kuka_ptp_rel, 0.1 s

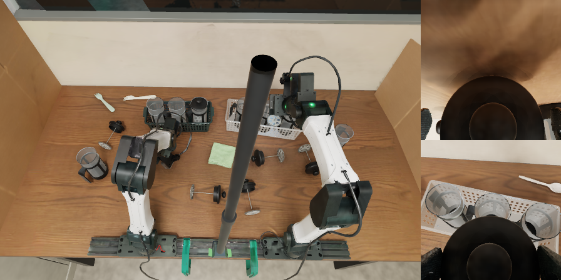R joints 6 90 89 -42 0 0, 441 -206 285, 71 6 -70, 10 -100 1, 72. L joints -10 110 61 -33 -39 103, 356 306 39, 20 62 -76, -95 32 0, 91. Camera -153 43 979, 53 0 -85, 2 -100 1

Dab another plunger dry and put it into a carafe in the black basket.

R: PTP_REL {A1 -0.06, A2 0.09, A3 0.07, A4 0.20, A5 -0.13, A6 -0.13}
R: GRIP(30.7)
L: GRIP(91.6)
